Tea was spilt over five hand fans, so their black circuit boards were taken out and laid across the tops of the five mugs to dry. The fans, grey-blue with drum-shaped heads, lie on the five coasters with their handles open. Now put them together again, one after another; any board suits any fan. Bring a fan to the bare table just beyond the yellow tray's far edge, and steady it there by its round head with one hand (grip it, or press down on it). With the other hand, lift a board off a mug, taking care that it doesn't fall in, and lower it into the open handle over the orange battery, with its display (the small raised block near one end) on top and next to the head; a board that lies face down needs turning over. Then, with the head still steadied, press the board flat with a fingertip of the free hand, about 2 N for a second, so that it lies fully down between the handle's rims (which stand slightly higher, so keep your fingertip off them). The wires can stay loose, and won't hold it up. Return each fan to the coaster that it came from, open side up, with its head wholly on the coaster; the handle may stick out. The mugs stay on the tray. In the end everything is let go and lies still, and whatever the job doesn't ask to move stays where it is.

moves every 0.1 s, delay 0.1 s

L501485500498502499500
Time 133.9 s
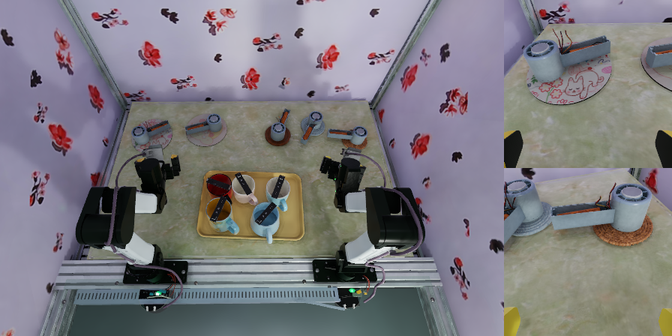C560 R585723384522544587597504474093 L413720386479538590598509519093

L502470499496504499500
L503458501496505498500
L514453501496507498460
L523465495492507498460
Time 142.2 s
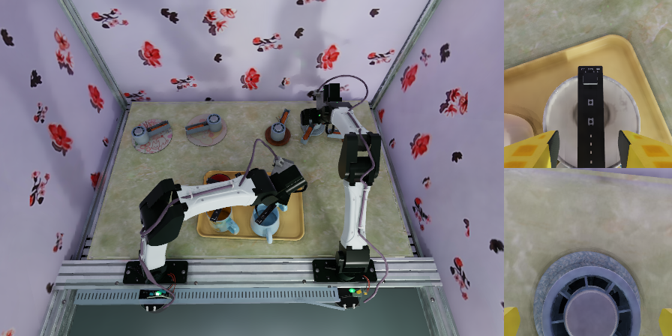C560 R568730442492582557599501514093 L521711352520582553593501463041

R500504508503502500500 L503509503
R500505507503502500500 L503511503
R500502507503502500500 L502510503
R500498507504502500500 L501509502
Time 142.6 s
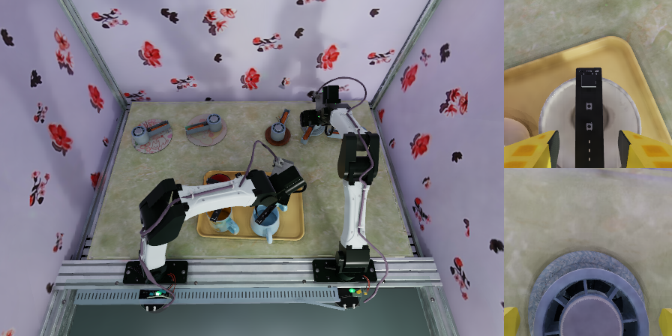C560 R568733443492582557599501514093 L521712352521582554593500463041

R500496506504502500500 L501508502
R500497506504502500500 L501507501
R500497505503502500500 L501506501
R501498504503502500500 L501506501
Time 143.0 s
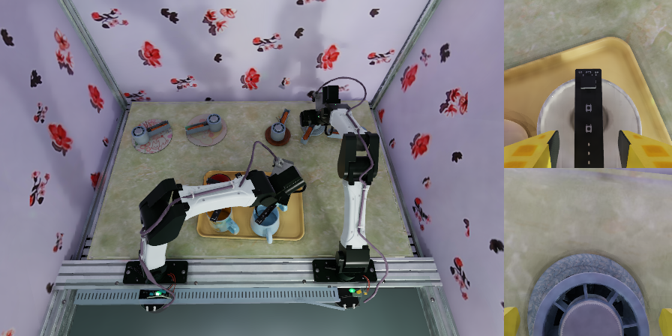C560 R568732443492581558599500514093 L522712352521582554593500463041

R501499503 L501507501
R501500502 L501506501
R501502499 L501506501
R501503498 L500505501
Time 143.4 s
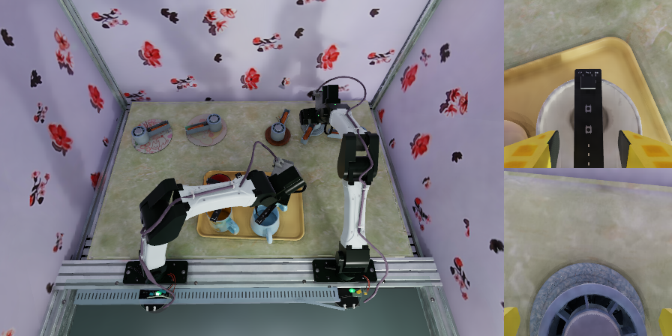C560 R568731445491579561599501513093 L522713352521582554593500463041

R502503497 L500502501
R501502498
hold
hold
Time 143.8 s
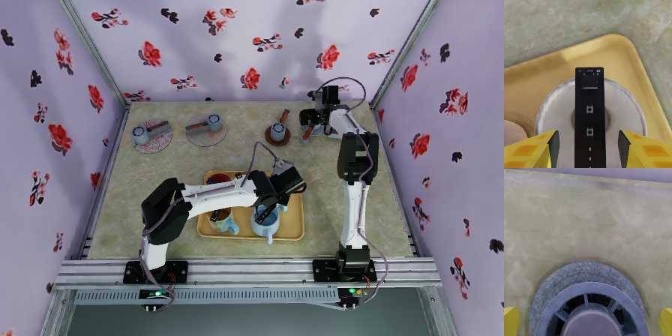C560 R568732445492579560599501513093 L521714353520582553593501464041

hold
R500500499499500500460 L501499500500500500460
R500500499499500500460 L501499500500500500460
R500500499499500500460 L501499500500500500481
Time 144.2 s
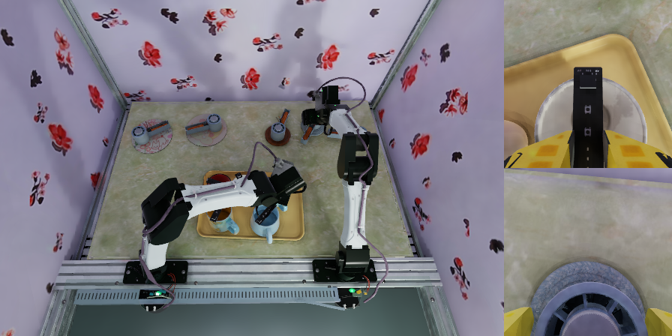C560 R568732445492579560599500512067 L521714353520582553593501464019

R500500499499500500460 L501499500500500500481
R500500499499500500460 L501499500500500500481
R500500499499500500460
L501484500500502500490
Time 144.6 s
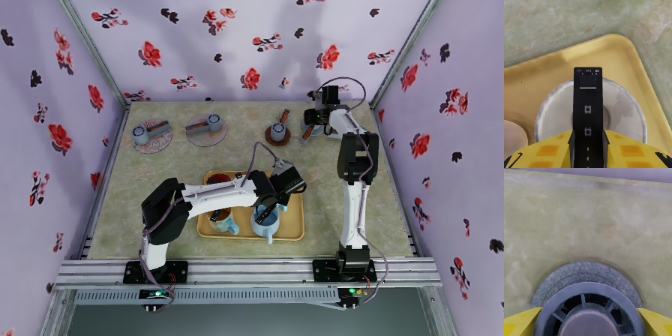C560 R568732445492579560599500512059 L521714353520582553593501464019

L501469500500503500490
L500456500500505500490
L495465498499504501490
L486466498498506503490
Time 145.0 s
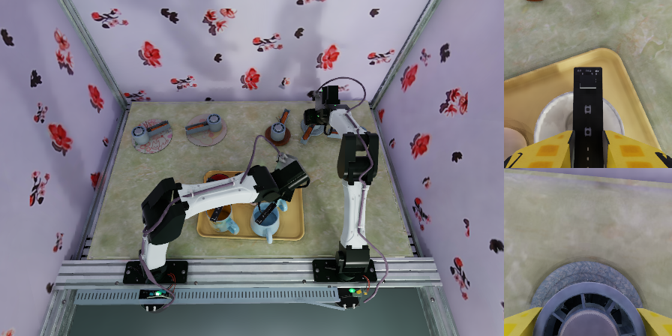C560 R568732445492580560599500512059 L525706354524581554592499461019

L480462498498509503490
L479451500499511502490
R500485500 L473449504500513499490
R500469501502501500490 L466453506501515499490
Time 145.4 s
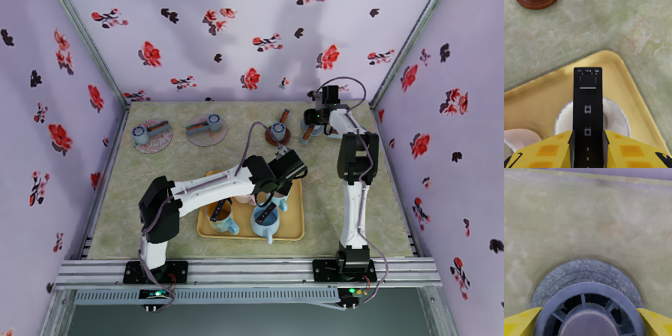C560 R568732444492580559599501512059 L522700356525583550589501455019

R500455502 L460463507500516499490
R500455505505501500490 L466476502500514501490
R498446504508504501490 L466493500499514502490
R497440502510507502490 L466503500498515502490
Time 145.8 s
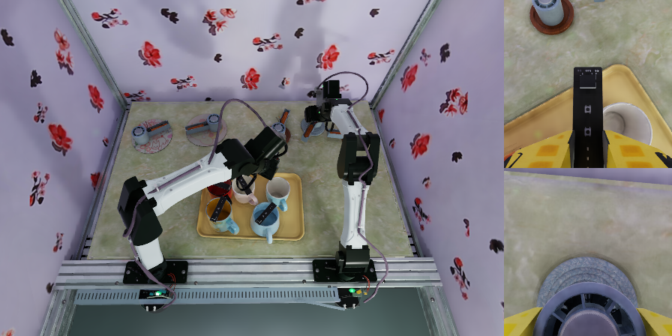C560 R568727444493582557599501511059 L512689362532581549584500446019

R495430500513510502490 L462506504498516501490
R496429503514508502490 L475495504501512498490
R498430506515506501490 L489488500503511496490
R493434499514509502490 L489488500504512495490
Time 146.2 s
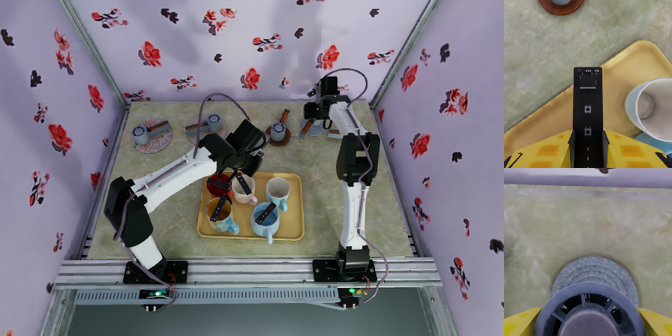C560 R566721442496581558600501505059 L500694366531585543579502439019

R486437491512513503490 L479493504503514495490
R478433485512515503490 L468495510502514495490
R480438486512513503490 L475492509503512495490
R479447483511513504490 L479492506503514495490
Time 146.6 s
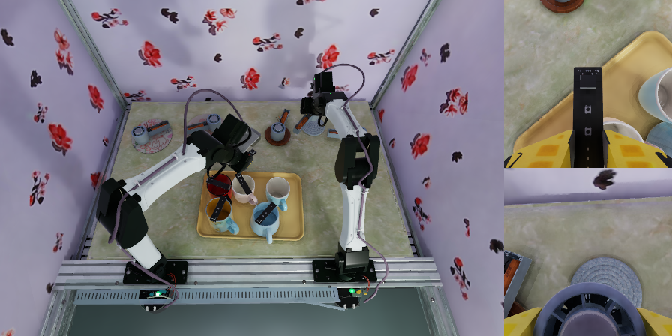C560 R560711440501579562600502496059 L492695370535585539574501432019

R481459479509516505490 L479495504503517495490
R478467474507518505490 L473498506503518495490
R484468481507514504490 L478496505504514495490
R481466480508514505490 L480498503504515495490
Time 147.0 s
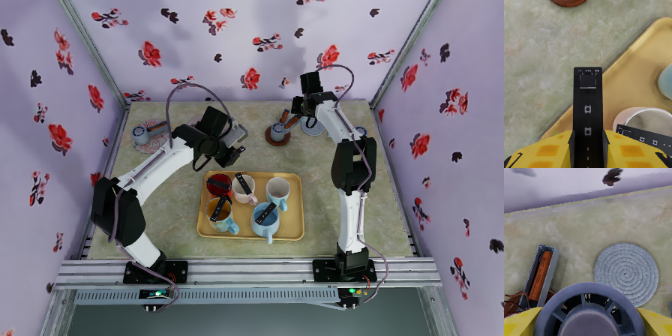C560 R551707433506578562599504484059 L482698375539585535567499426019

R481464479509516505490 L481500503504517495490
R479463474508518505490 L475505506503518495490
R484464479508515505490 L479504505503514496490
R482465478508515505490 L481507503501516496490
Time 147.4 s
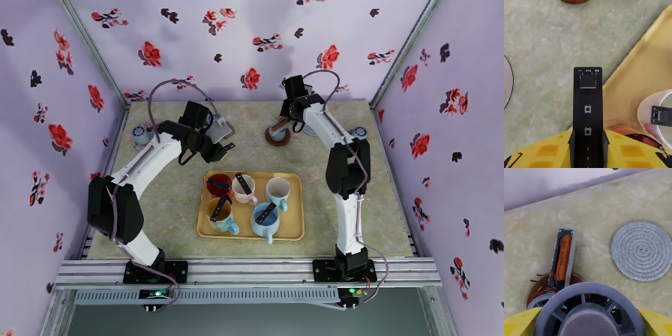C560 R541706427511578561596507474059 L472698380544583533559500419019

R483465477509517506490 L482510503499517497490
R481464474509518506490 L475511506498518497490
R486463480509515505490 L480505503498514497490
R484466480510515505490 L484504500499516496490
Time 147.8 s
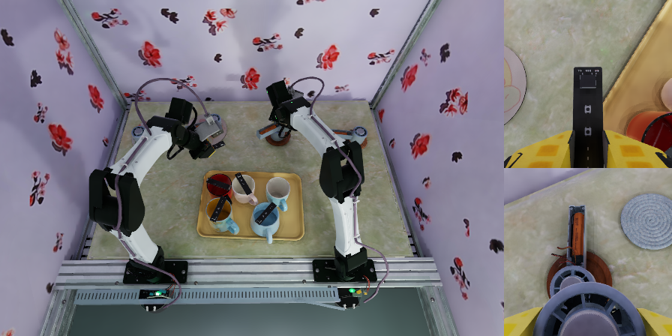C560 R532706419516579559592509463059 L463703386548583528550501414019

R484469480511516506490 L487507498499518496490
R481473478511518506490 L483513500498520496490
R484473482510515506490 L485512498497516497490
R483475481509516505490 L493519493497516496490
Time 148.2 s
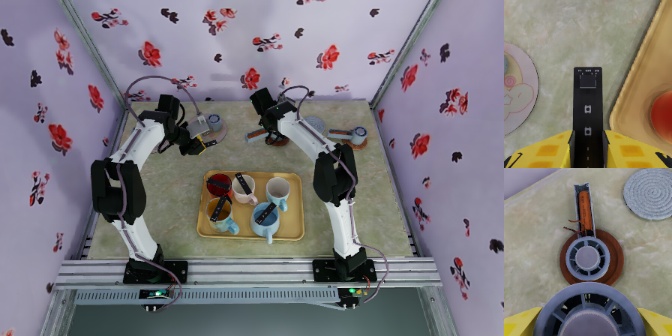C560 R523706412520579558587512453059 L455707390551583523539502408019

R482476482509517505490 L502524488497517496490
R479480480508519504490 L503531488497518495490
R485491484506515502490 L503525489497514495490
R494514486501513497490 L503513488497509495490
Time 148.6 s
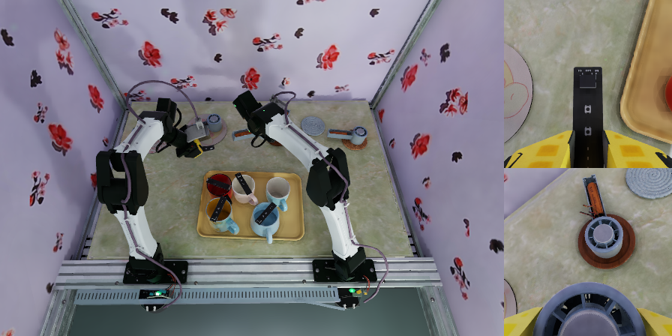C560 R512700405522576561580522444059 L452716391553583516526502403019

R503530490497512494490 L506502488498506495490
R504537494497511493490 L507498487497504495490
R506539497497509492490 L507498487496502495490
R506537498497506492490 L506498488496502495490
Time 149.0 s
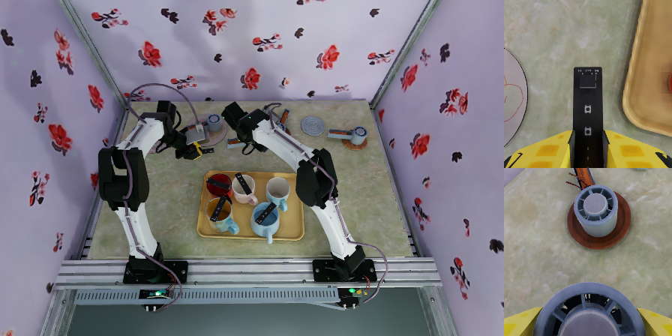C560 R509711402529579554575516436059 L452719391554583514521503402019

R506534499497504492490 L506498488496501495490
R507524501499503492490 L505499488496501496490
R508520502499502493490 L503500489496501498490
R507516502500502493490 L502499492497500499490
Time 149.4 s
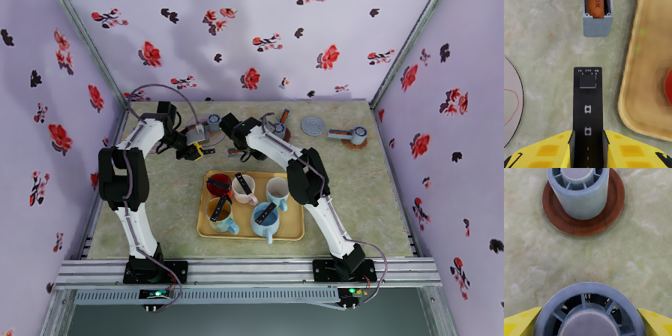C560 R509724400535580548574508433059 L453719390557582512520501402019

R506513502500502494490 L501498494
R506512503500502494490 L500498496
R507509502500501494490 L500497498
R507506501500501494490 L500496500
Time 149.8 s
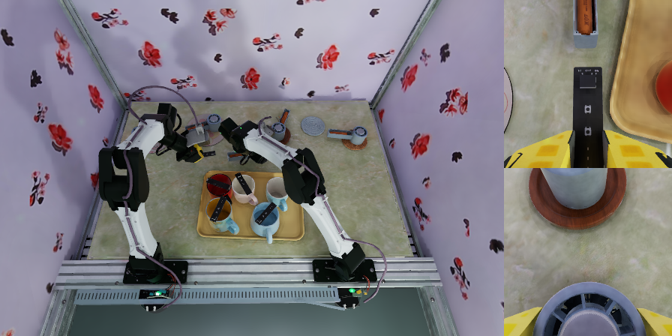C560 R509730401537581546573504432059 L454719388557581510519498402019

R508504501501501494490 L500495501
R507504501501501495490 L500496501
R508505501501501494490 L500496501
R507505501500501494490 L500496501
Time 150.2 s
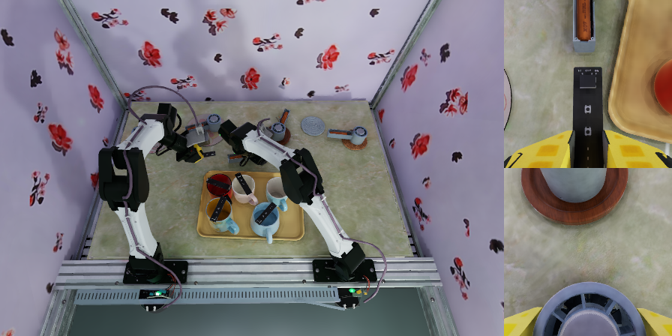C560 R509733400539581544573502432059 L454719388557581510519498402019

R507504501501501495490 L500498501
R507502501501501495490
R508502499500501495490
R508502499500501495490
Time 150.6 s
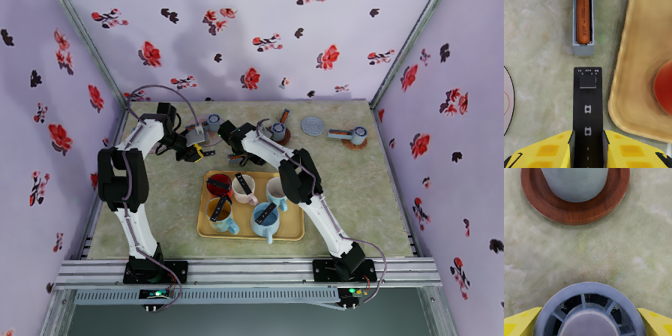C560 R509734401539580545573502432059 L454718388557581510519499402019

R508502499500501495490
R508502499500501496490
R507502499500501496490
R506502499500500497490
R505502499
